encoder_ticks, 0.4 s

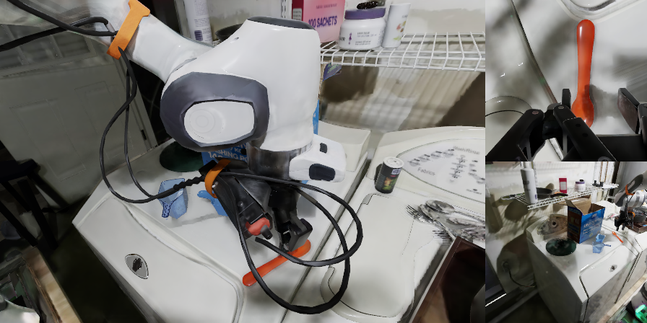R joints -30 11 -10 -122 3 132 -20, 430 -362 75, -1 1 -100, 37 93 1, 47. Camera 198 -513 442, 60 56 -57, 63 -77 -9
1705,2170,1930,663,2078,3552,1824,47

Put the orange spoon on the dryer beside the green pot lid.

1701,2243,1937,644,2098,3650,1816,46
